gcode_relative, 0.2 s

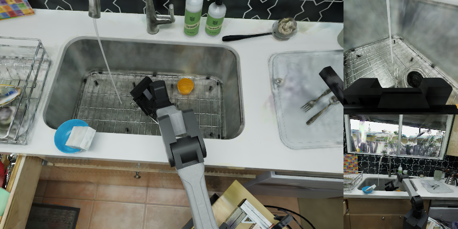R 223 559 92, -6 81 -59, 99 12 5, 36. Camera -5 151 996, 28 29 -91, 73 -69 0

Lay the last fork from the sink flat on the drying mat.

G91 G1 X-6.3 Y-6.3 Z-16.4 A-1.0 B1.4 C0.9 S35.8
